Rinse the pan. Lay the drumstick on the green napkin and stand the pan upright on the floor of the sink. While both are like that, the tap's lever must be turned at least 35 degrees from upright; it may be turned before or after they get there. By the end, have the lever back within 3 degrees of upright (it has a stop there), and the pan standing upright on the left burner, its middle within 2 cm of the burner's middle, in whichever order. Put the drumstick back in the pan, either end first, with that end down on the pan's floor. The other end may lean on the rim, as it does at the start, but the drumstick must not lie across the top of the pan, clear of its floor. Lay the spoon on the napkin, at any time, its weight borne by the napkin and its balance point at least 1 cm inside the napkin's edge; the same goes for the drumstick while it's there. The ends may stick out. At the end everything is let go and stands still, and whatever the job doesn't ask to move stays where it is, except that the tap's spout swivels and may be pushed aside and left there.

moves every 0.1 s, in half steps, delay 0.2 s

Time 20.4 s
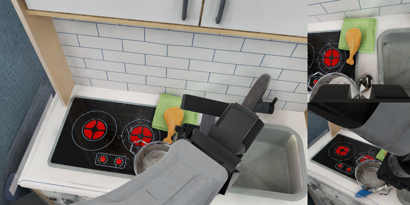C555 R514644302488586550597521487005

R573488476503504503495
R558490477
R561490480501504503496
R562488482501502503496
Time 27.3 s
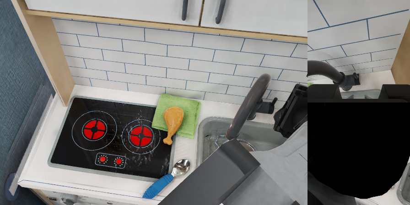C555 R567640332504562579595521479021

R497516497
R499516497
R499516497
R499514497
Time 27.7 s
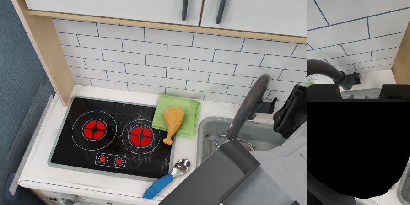C555 R567640331503562578595522479021

R499508497
hold
hold
hold
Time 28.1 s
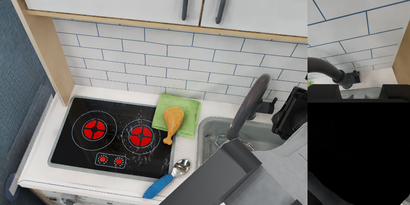C555 R567642331503563578595523479021

R502502518501498496500
R504502536502496494500
R506502547505494493500
R510492555505494491500
R510482553506494489500
R515474546509496488500
R515474535506498489500
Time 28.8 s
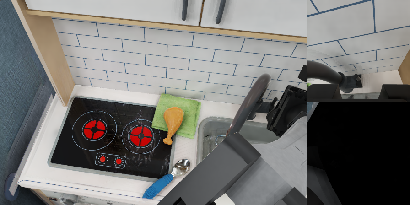C555 R566646336500563578595523481021

R514480531505498491500
R514482531505498491500
R512484530505498491500
R510484529505498491500
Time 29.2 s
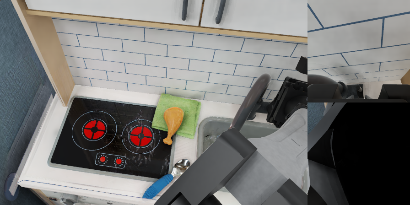C555 R567645340500562579596521484021

R510484525505498493500
R511482521505498493500
R509482521505498491500
R509482521505498491500
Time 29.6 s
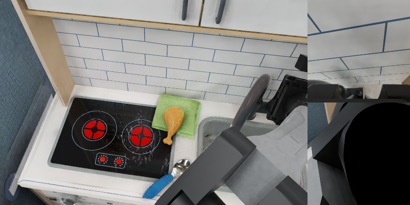C555 R567645341499562579596521484021

R509482521505498491500
R509482521505498491500
R508484520505498491500
R505486515505500493500
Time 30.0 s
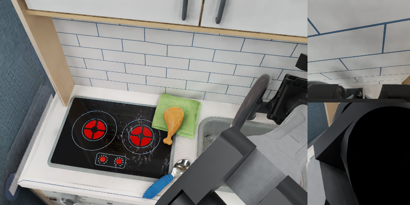C555 R567645342499562579596521484021

R510490508505502493500
R512490502504502495500
R509494499
R506496496
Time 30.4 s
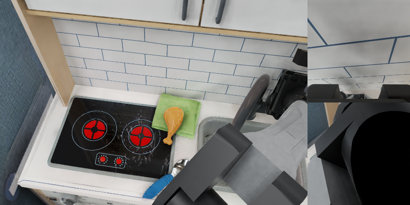C555 R567644345500560580597519486021

R504498495
R501500496
hold
hold
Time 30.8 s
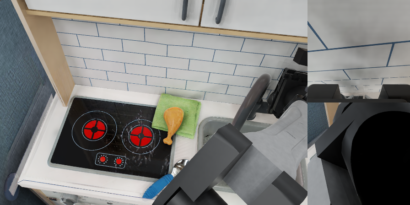C555 R568643345501559580597518486021

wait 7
R499500497499500502493
R499500497499500502493
hold
hold
hold
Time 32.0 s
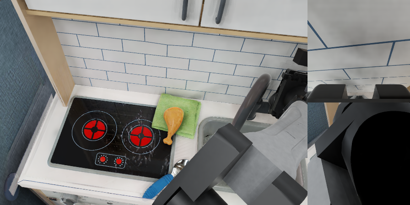C555 R568643345501560580597518486012

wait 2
R498498499500500500495
R498498499500500500495
R498498499500500500490
R500498500500500500492
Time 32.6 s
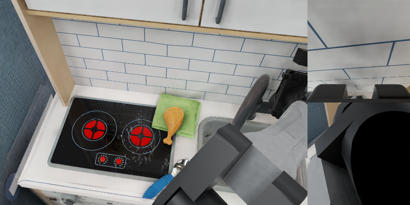C555 R568643345500560580597518486010

R500498500500500500492
R498498499500500500492
R499494491513500499492
R497492480527500495492
R495492473540498496492
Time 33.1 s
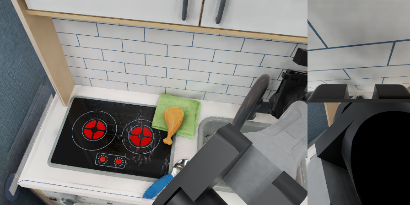C555 R568643345501559581597518486009

R494490466548498498493
R493490472536498507493
R494492470538498508493
R494494470537498509493
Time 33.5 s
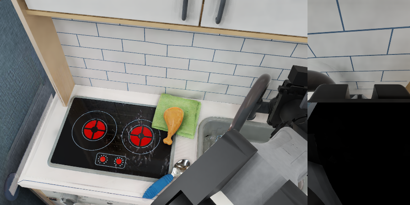C555 R568644344505543590599511490008

R494494470533496510493
R493494472539492510493
R493496474547490507493
R494496476540488506493
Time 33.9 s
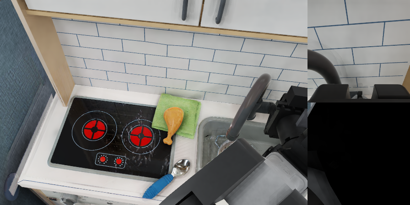C555 R568644343508529595599511488007

R494496476542488503493
R492498476542488501493
R494498476539490499493
R494498476535492498493
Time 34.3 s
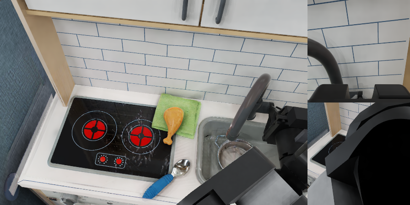C555 R568645343507510599599513492008

R495496479521492501493
R494496481515490501493
R494496481508490501493
R494496481506490500493
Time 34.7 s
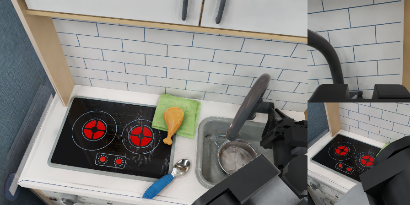C555 R568645343508496600599513493008

R496496482505490498493
R494496481505490498493
R494496481505488498493
R494496481505490498493
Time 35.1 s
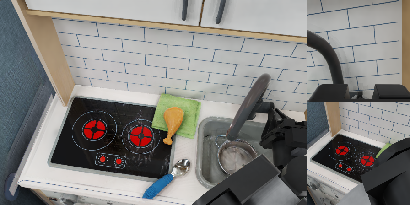C555 R568645343508495600599514493008

R494496481505490498493
R494496481505490498493
R494496481505490498493
R496496482505490498493
R496496482505490498493
R497492497491490501493
R498490510478490502493
R499488519464490506493
R501488526454492509493
R505490527452494510492
R506492530452496508492
R506496530453500506492
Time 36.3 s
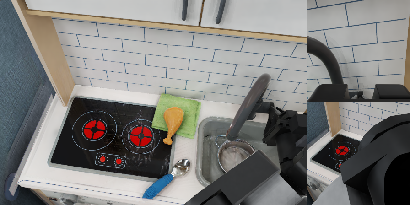C555 R568645343504510599599516494009

R507502528454502504492
R507508522454506504492
R505512515453506506492
R504516508453506506492
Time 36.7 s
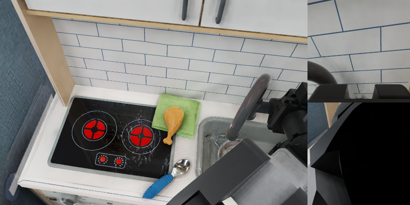C555 R568643346500529596598518494009

R503516503454506504493
R505516504459506502493
R507516505463504501493
R505514504473502503493
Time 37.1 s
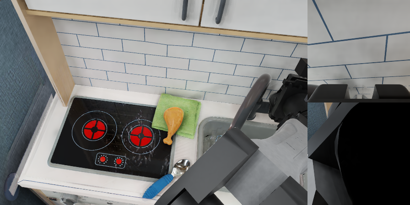C555 R568643347501549587597519489008

R505512504480500501493
R504508500487500500493
R506504496494500500493
R506504496496500500517
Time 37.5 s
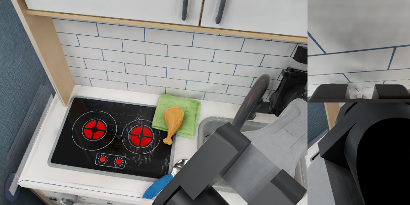C555 R568643346501560580597518485008

R503504497497500501517
R500504500497500501516
R502504501
R502504501
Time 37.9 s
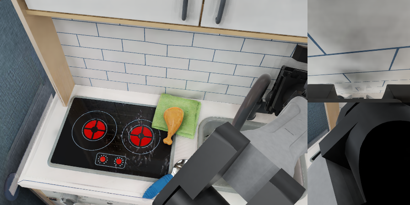C555 R568643346501561579597518485026

R502504501
hold
hold
R500506472494504500500
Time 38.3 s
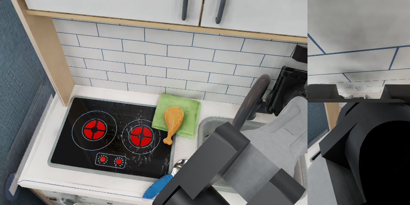C555 R568643346501561579597518485024

R496510441487506501500
R488514417480510503500
R487510402478512501507
R483524385473514503507
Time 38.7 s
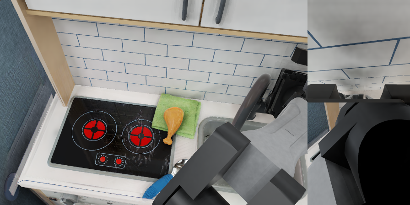C555 R567644344501563578597518484024

R486524393476514502505
R489516409480512497507
R491504426485508494507
R492496442489506494505
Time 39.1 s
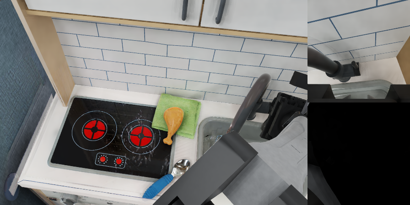C555 R564651328503573568595520474033

R497492452492506493500
R499486463495504492500
R498486470496502492500
R498486476498502493500
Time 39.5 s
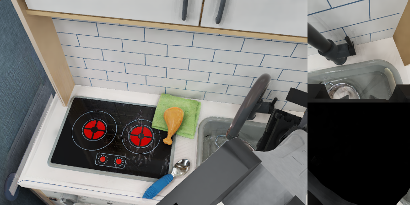C555 R562656319505579562593519469039

R499486478
R499486480500502496500
R502484482
R504484484500502494500
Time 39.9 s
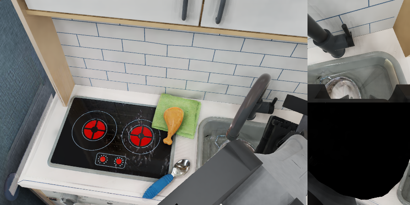C555 R561658316504581559593518468039

R501488481
R501486485
R500484487
R505478491503500492500
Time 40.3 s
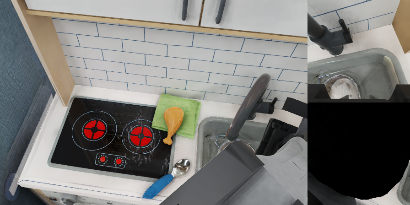C555 R561659315504582558592519467039

R505476493505500493500
R505476493505500493500
R505476493505500493500
R506476496505500493500
R510478502505498493500
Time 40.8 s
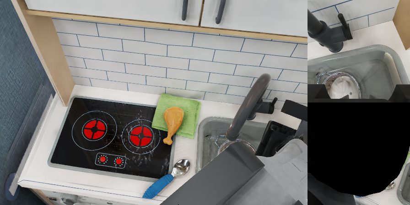C555 R560660313504582557592519466039

R509484505505498493500
R504494506
R502500505
hold
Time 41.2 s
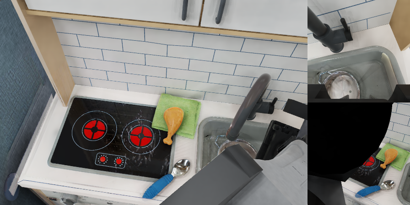C555 R561657313506581558593517467039

hold
hold
hold
R492524504498498506500
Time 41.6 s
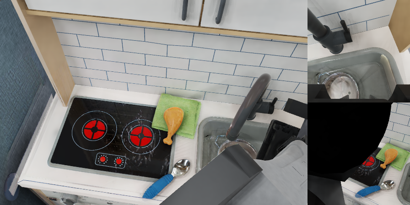C555 R562657313507581559593516467039

R489540507495498507500
R486552508495496509500
R486562508494496511500
R487570506493496512500
R485572507491496514500
R488562510493496512500
R491550514495496509500
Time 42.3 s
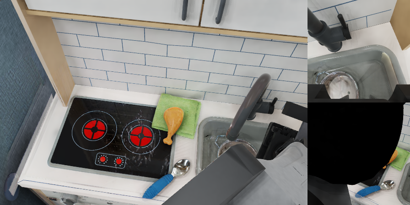C555 R561660313506582558593517467039

R491544514495496507500
R489546513495496509500
R489550513495496509500
R491546512495498509500
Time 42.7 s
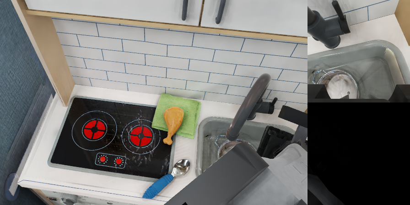C555 R560664313504583556593518467039

R490540509495498507500
R492534510497498508500
R494532511498498506500
R494532511498498506500
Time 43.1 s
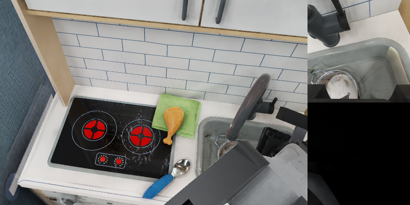C555 R560666313502583556593519468039

R494532511498498506500
R493528508498498506500
R494520504
R499506504
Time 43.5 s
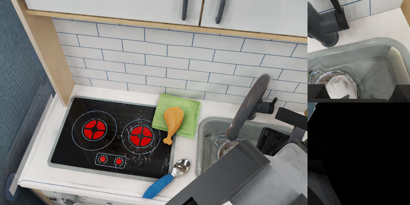C555 R559668314501583555593520468039

R501496503
hold
hold
R497502497
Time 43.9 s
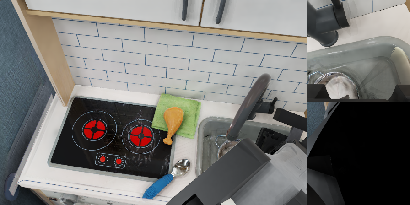C555 R559670315500583555593521468039

hold
R497502497
R499502497
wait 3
R499502497497500501461
R499502497497500501461
R499502497499500502476
R499502497497500501495
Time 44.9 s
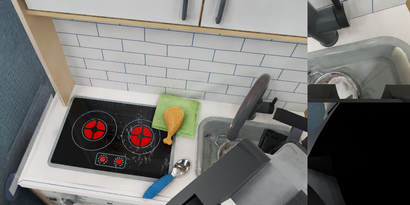C555 R559670315500583555593521469015

R499502497
R499502497
R497502497
R497502497
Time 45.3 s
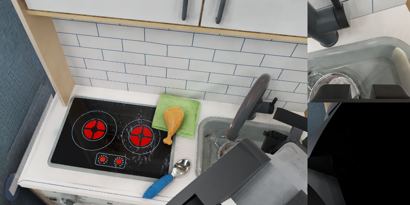C555 R559670315500583555593521469005

R497502497
R497502497
R499502497
hold
R499502497
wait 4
R498484489497500503496
R499468480495498507496
R512438474498498506496
R525410477
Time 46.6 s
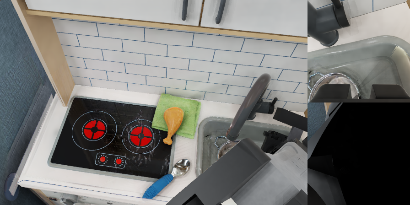C555 R558669314498584554592522468005

R541388477
R548372473508500495496
R545368464511498493496
R538366454514496492496
